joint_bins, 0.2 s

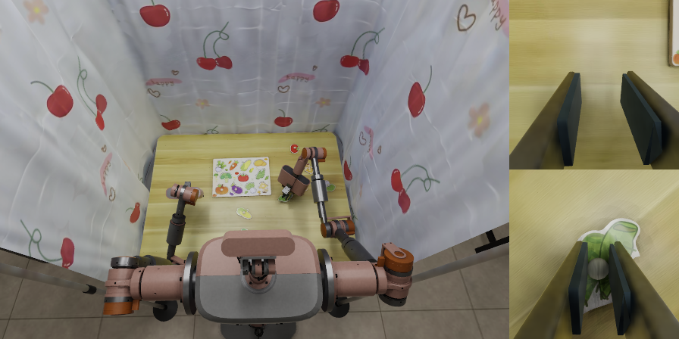R joints 138 -100 -89 -56 9 118 -128, 453 -147 37, -28 24 -93, 65 76 0, 13. L joints -96 -100 116 -123 16 114 -17, 448 308 90, 34 0 -94, 0 -100 0, 25. Camera -122 6 1382, 48 0 -88, -2 -100 -1

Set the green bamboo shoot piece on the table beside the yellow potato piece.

127 128 128 129 128 126 128 30 128 128 128 128 128 128 128 85
